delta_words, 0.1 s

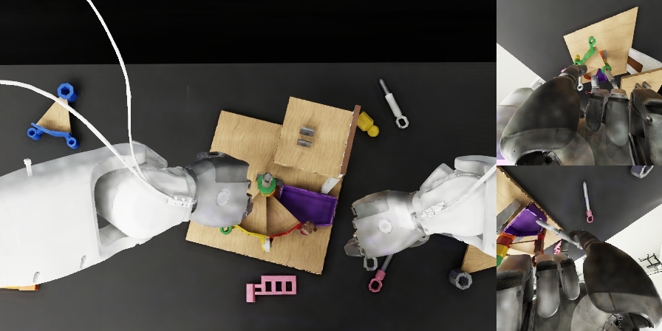R 198 905 61, 1 100 1, 100 -1 -4, 10, tips -44 -85 192, -42 -102 192, -26 -77 96, -8 -80 90, 10 -86 79. L -45 812 116, -8 97 23, 97 2 24, 18, tips -45 82 192, -43 107 192, -25 79 99, -6 81 93, 14 87 84. Camera 1030, 0 98 20, 100 0 0

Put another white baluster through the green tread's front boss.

R left 4 up 1 near 2 cw 1 tipleft 1 close 10r500500500l500500500 L right 0 tipaway 0 open 2t500500500i500499500m500500500
